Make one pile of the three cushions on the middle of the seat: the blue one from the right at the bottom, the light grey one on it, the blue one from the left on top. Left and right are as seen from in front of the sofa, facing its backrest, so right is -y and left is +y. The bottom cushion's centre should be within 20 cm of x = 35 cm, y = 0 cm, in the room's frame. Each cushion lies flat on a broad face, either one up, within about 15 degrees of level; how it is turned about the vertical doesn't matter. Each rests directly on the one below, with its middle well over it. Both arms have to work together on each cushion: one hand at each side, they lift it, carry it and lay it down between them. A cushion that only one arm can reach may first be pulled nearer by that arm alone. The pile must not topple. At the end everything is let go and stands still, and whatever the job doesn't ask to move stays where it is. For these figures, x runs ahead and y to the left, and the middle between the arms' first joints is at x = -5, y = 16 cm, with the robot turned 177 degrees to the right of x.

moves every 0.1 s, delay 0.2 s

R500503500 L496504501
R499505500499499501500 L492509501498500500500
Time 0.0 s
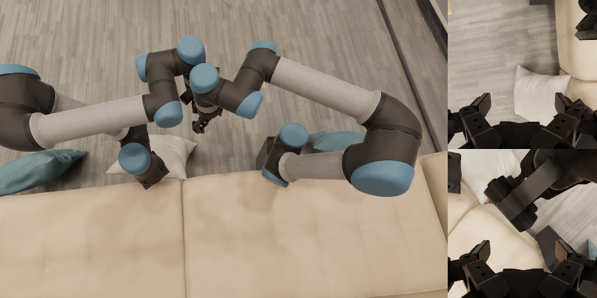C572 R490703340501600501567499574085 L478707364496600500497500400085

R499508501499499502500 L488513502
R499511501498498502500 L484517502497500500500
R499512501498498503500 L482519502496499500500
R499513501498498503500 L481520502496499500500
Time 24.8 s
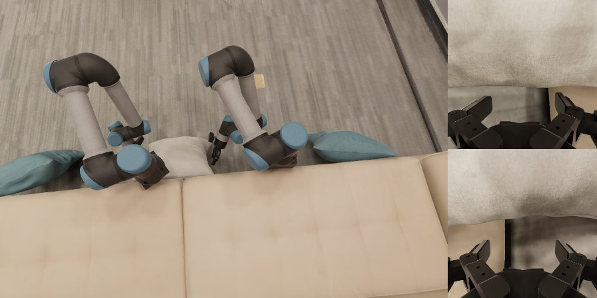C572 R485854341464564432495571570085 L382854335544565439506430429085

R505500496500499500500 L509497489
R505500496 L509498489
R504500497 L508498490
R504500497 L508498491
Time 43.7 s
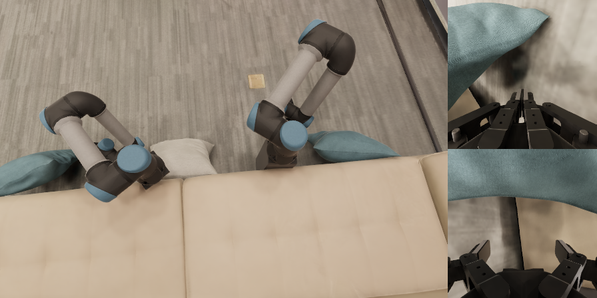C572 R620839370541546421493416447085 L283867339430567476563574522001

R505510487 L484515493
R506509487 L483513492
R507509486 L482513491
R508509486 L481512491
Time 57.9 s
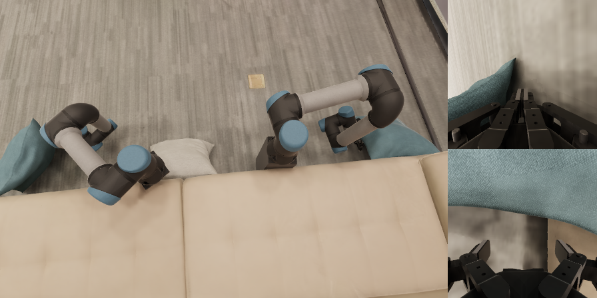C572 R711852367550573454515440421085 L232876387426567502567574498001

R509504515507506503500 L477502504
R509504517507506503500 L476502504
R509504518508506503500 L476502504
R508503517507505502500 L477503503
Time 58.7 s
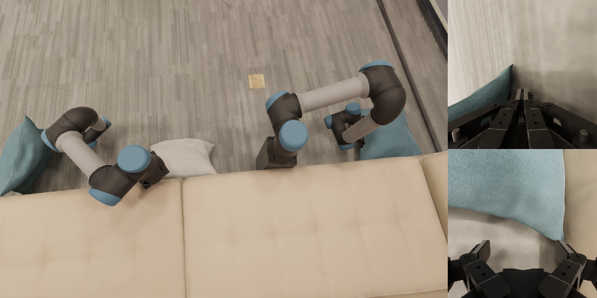C572 R715854374543580459510450414085 L222876389426567504567574498001

R516513514510501501500 L499502498
R516514514511501501500 L500502498
R513513511509501501500 L500502498
R511515510509501501500 L500502499
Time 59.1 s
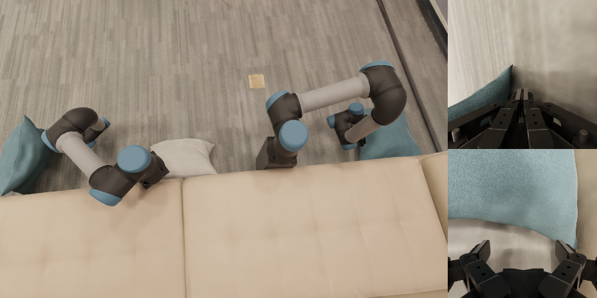C572 R719857378543583465510457410085 L221876389426567503567574498001

R510517510509502502500
R510519510510502502500
R510520511511502502500
R510521512512502502500
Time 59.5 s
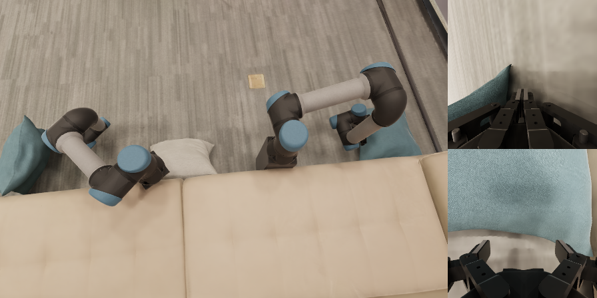C572 R722859381542586471509465407085 L221877389426567503567574497001

R510520511511502501500
R507518514509503501500
R505515516507504500500
R502513518505505499500
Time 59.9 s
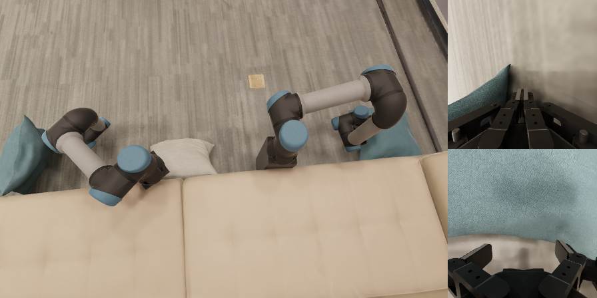C572 R725863384541589479508474404085 L221877389426567503567574497001

R500512520504505499500
R499512522504506499500
R498513523503506499500
R498513524503506499500
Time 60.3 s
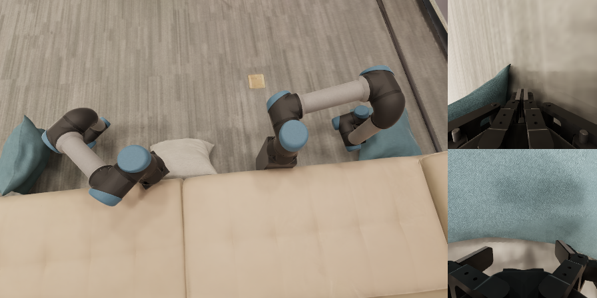C572 R726865388541589481504478403085 L221877389426567503567574497001

R498512522503505500500
R498512522503505499500
R498513522503506499500
R498513522502506499500
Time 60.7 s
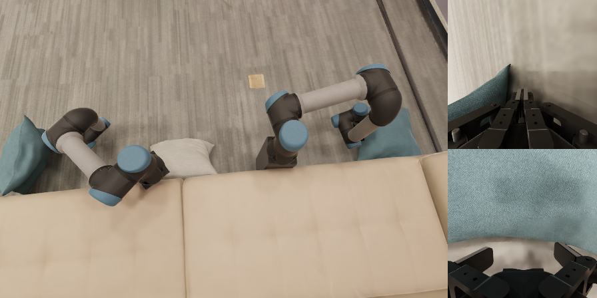C572 R727867394542589481499480402085 L221877389426567503567574497001

R499513523502506499500
R499513523502506499500
R499514524502506499500
R499514524502506499500
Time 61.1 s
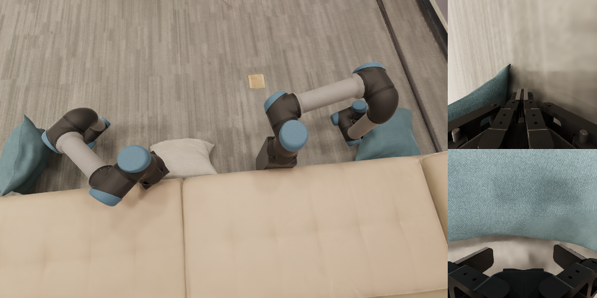C572 R728869399542589481493482402085 L221877389426567503567574497001

R498514522502506499500
R502515519504504499500
R506516515506503499500
R510517513508502500500
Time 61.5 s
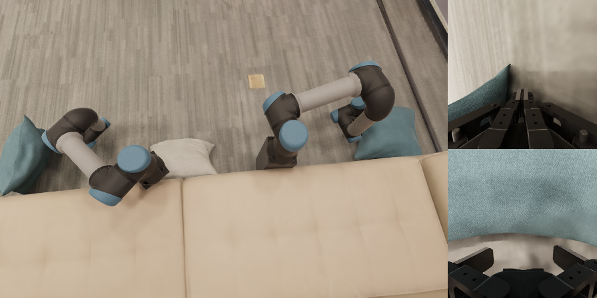C572 R729870405543588480488484402085 L221877389426567503567574497001

R512518511509501500500
R514518509509501500500
R514518507509501500500
R514518506508501500500
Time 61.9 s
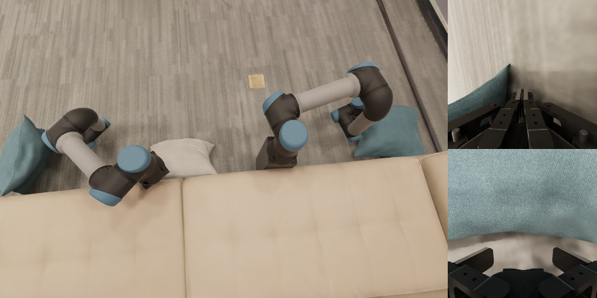C572 R732872408544588485486490401085 L221877389426567503567574497001

R510516503506501500500
R503513502504501501500
R496509500
R491506500
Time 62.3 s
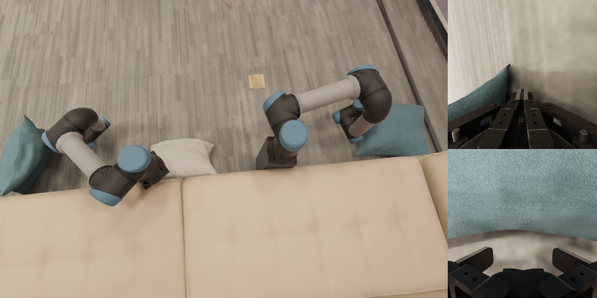C572 R736874411545589491486497401085 L221877389426567503567574497001

R488504500
R487502500
R488500501500500502500
R489499502
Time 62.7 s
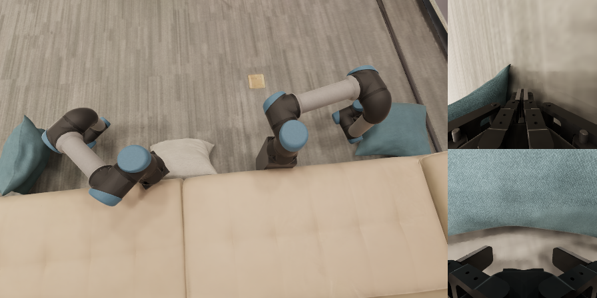C572 R734875411545589492485498401085 L221877389426567503567574497001

R490498502
R491498502
R492498502
R493497502
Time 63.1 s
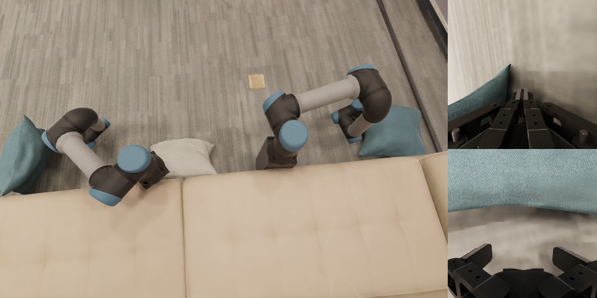C572 R731875412544590492486498401085 L221877389426567503567574497001

R494497502
R495497502
R496497501501500501500
R496497501
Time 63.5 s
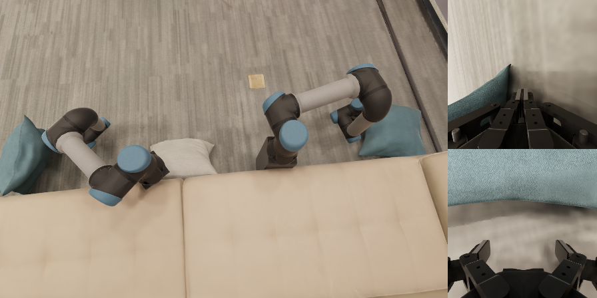C572 R730874412543590492486498401085 L221877389426567503567574497001

R497497501
R497498501
R497498501
R497498501
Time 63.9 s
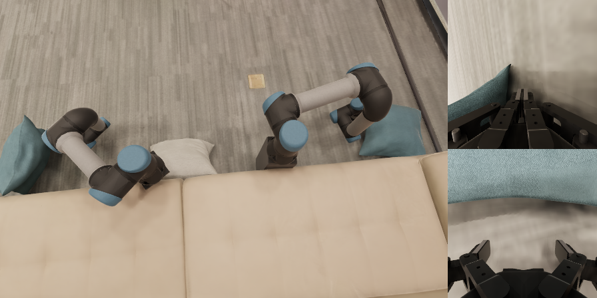C572 R729874413543590492486498401085 L221877389426567503567574497001

R496498501
R496498501
R496497501
R497497502
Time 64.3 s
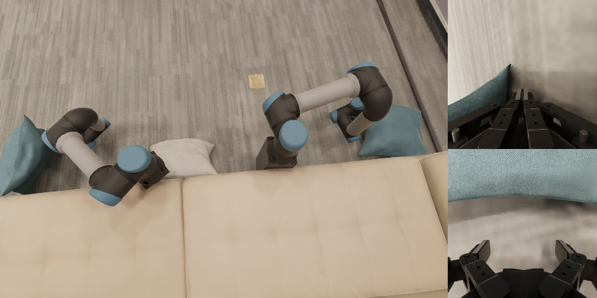C572 R728873413542590492486499401085 L221877389426567503567574497001

R498498501
R499498501
hold
hold
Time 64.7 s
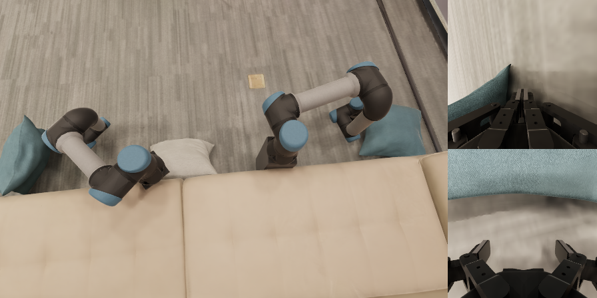C572 R727873413542590493486499401085 L221877389426567503567574497001

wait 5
R499500501498499499500 L505500496
R498499503497497499500 L510500493
R498498504495496498500 L515500490
R497498506494495498500 L518500488
R497498506493494497500 L520500488
R497498506493494497500 L521500487
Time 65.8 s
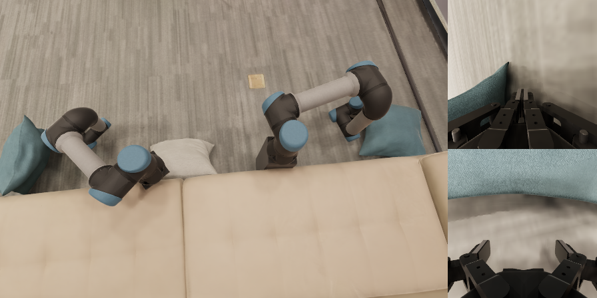C572 R727872414543590491487497401085 L223877388426567503567574497001

R497499506493494497500 L521500487
R497500506493494497500 L521500487
R497501506493494498500 L521499487
R497501506493494498500 L521499487
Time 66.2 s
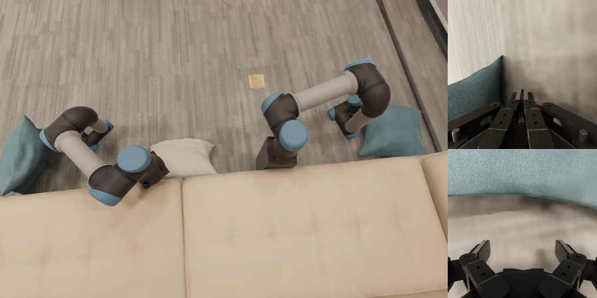C572 R727871416547588488492491401085 L228877384426567503567574497001

R497502506493494498500 L521499487
R497502506493494498500 L521500487
R497502506493494498500 L521500487
R497502505493494498500 L520500488
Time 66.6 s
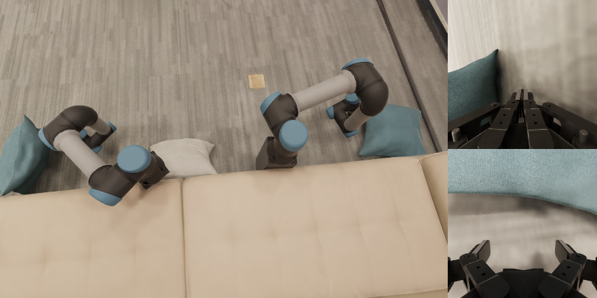C572 R727870417549586486497485401085 L233877381426567503567574497001

R497503504494495498500 L516500490
R497503504495495498500 L515499491
R497503503495496499500 L513499492
R497503503496496499500 L513499492
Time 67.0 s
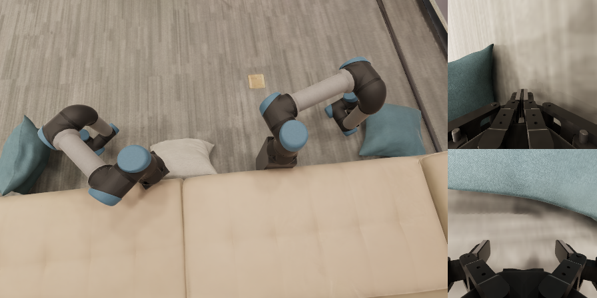C572 R727869419552584483501480402085 L237877378426567503567574497001

R498503503496496499500 L512500492
R498504502496496499500 L512500493
R498504502496497499500 L511500494
R498504502496497499500 L510500494
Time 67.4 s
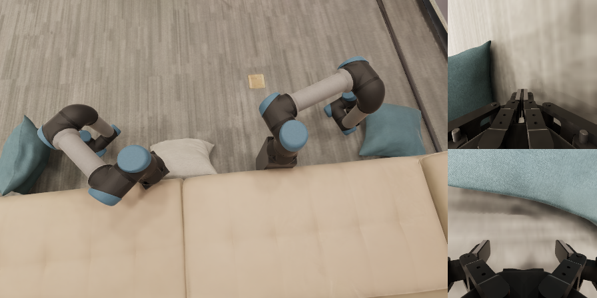C572 R727869420553583482503477403085 L240877376426567503567574497001

R498504502497497500500 L509500495
R498504501497497500500 L508500495
R498504501497498500500 L507500496
R498504501498498500500 L506499496
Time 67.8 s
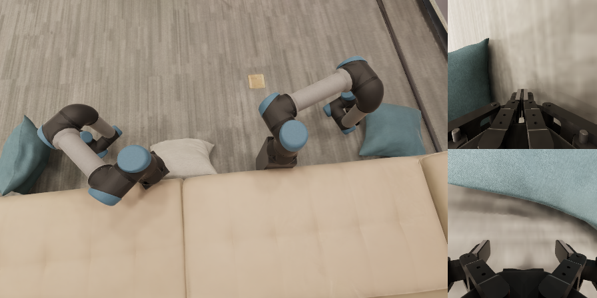C572 R727868420555582481505475403085 L243877375426567503567574497001

R498504501 L506499496
R497505501498498500500 L505499497
R497505500 L505500497
R497505500 L504500498
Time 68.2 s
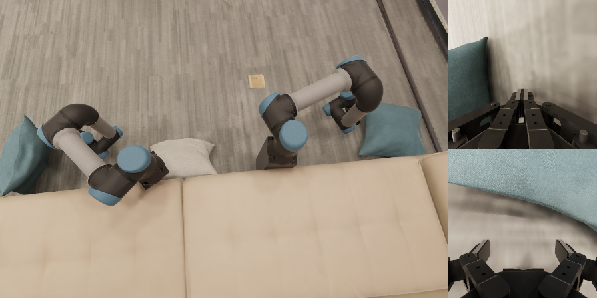C572 R727868421555581481506473404085 L244877374426567503567574497001

R498505500498499500500 L504500498
R498505500 L504500498
R498504500498499500500 L504500498
R498503500 L504500497
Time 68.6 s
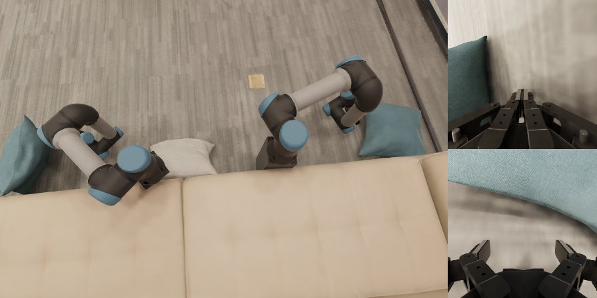C572 R727868421556581481507472404085 L245877373426567503567574497001

R499502500498498500500 L504500498
L504500498
R500500501 L504500498
L504500498
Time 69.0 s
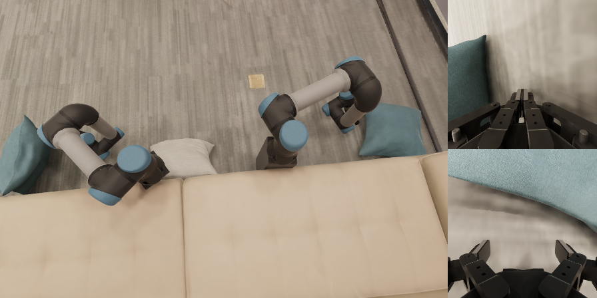C572 R726869421556581480509470405085 L246877372426567503567574497001

R501498501 L503499498
R501498501 L502499498
R501498501
R501498501
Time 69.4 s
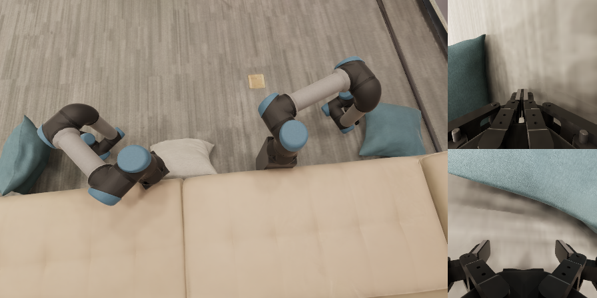C572 R726870421556580480509470405085 L247877372426567503567574497001

hold
hold
hold
hold
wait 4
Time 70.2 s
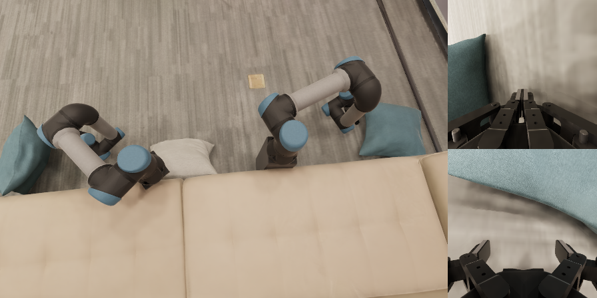C572 R726869422556580480509470405085 L247877372426567503567574497001

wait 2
R500500501498498499500 L499496504498499499540
R500500502497497499500 L499491507497499498540
R501499503495496498500 L498487511496499496540
R501500503495495498500 L498484513496499495540
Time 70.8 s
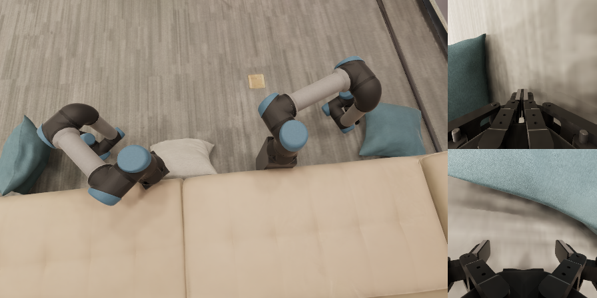C572 R726869422556580480510469405085 L247876372426567503567574497001

R501501503494495498500 L498483515496499495540
R501501503494495499500 L498482515496499495540
R501502503494495499500 L498482515496500495540
R501502503494495499500 L499481515496500495540
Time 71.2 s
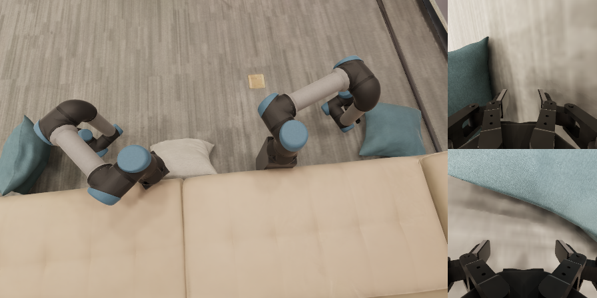C572 R727868423558579479512466407085 L246873375428570500570572496040

R500502503494494499500 L499481515495500495540
R500502503493494499500 L499481516495499495529
R500502504493494499500 L499481516495499495514
R500502504493494498500 L499481516495499495500
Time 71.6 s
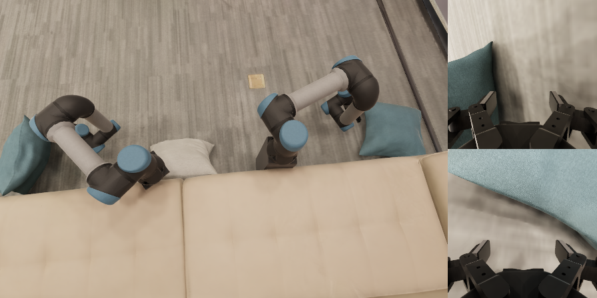C572 R728867424560577478516461409085 L245867378431573497573568493080

R501502504493494498500 L499481515495499495500
R501502504494494498500 L499481515495499495500
R501502504494494498500 L499481515495499495500
R500502504494495499500 L499482514495499495500
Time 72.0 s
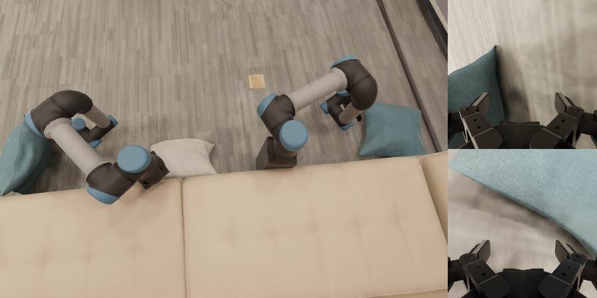C572 R728866425562575477520456413085 L245863382434575493575565491085

R500502504494495499500 L499482514495499495500
R500502504494495499500 L499482514495499495500
R500502504493495498500 L499481514495499495500
R500502504493494498500 L499481514495499495500
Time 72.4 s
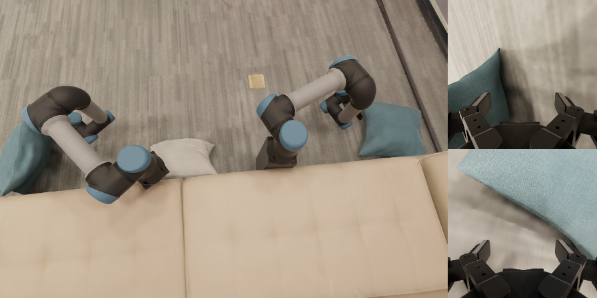C572 R729866427564573476523452415085 L244859385437577490577562490085

R500502504493494498500 L499480514495499495500
R501502504493494498500 L499480514495499495500
R501502504493494499500 L499480514495499495500
R501502503494495499500 L499481513496499496500
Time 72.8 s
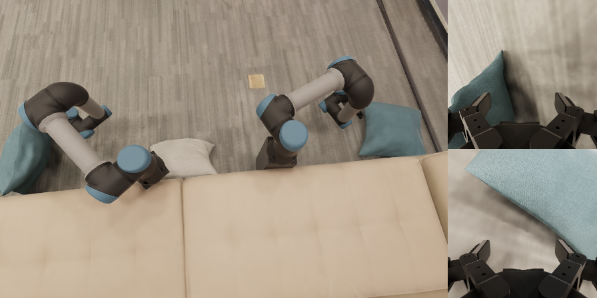C572 R729865428567570475526447419085 L244854388440579486580558488085

R500502503494495499500 L499481513496499496500
R500502504494495499500 L498480513496499496500
R500502504494495498500 L497479513496499496500
R500502504493494498500 L496478513496499495500
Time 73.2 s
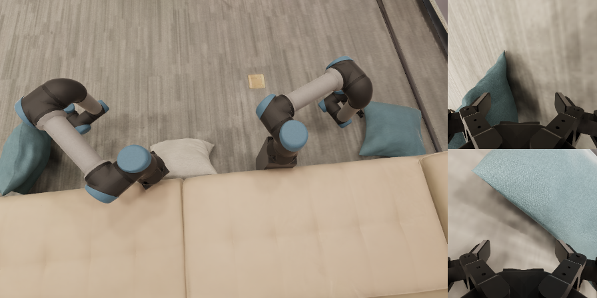C572 R730865429568568475529443423085 L244849391443580482582555486085

R501502504493494498500 L496477513495499495500
R501502504493494498500 L496477513495498495500
R501502504493495498500 L496477513495498495500
R500502504494495499500 L496478512496498496500
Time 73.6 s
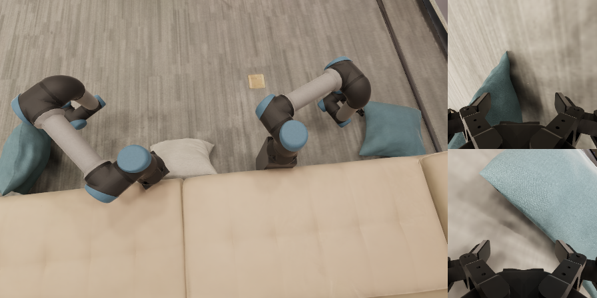C572 R731864431571566475532439428085 L243844394447582478585551485085

R500502504494495499500 L496478511496498496500
R500502504494495499500 L496477510496498496500
R500502504493495498500 L495477509496498496500
R500502504493495498500 L495476509496498495500
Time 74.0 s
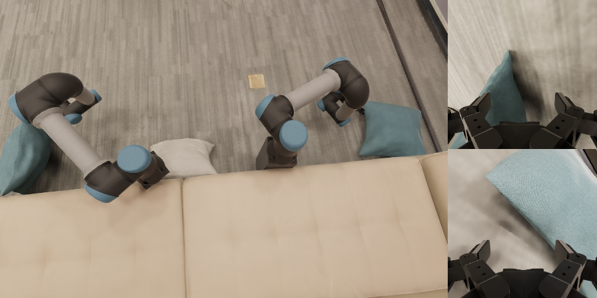C572 R731863432573564475534435432085 L242839396450583474587547485085

R500502504493495498500 L495475508496498495500
R500502504493494498500 L495475508496498495500
R501502504493494499500 L495475508496498495500
R500502504493495499500 L495477508496498496500
